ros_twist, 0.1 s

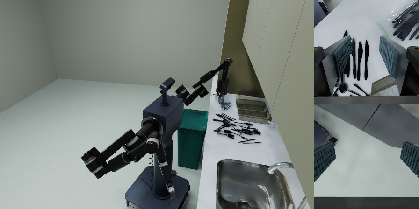R 344 -493 63, 27 2 -96, 63 -76 16, 84. L 343 587 128, 1 0 -100, 39 92 0, 40. Base. Head 0 24. Camera 639 -1202 1005, -42 78 -47, 88 48 0

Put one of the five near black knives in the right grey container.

right_twist: {linear: {x: 0.000, y: 0.000, z: 0.000}, angular: {x: 0.00, y: 0.00, z: 0.00}}
right_gripper: {position: 0.084}
left_twist: {linear: {x: 0.000, y: 0.000, z: 0.000}, angular: {x: 0.00, y: 0.00, z: 0.00}}
left_gripper: {position: 0.042}
cmd_vel: {linear: {x: 0.047, y: -0.017}, angular: {z: -0.03}}
head: {pan: 0.00, tilt: 0.00}
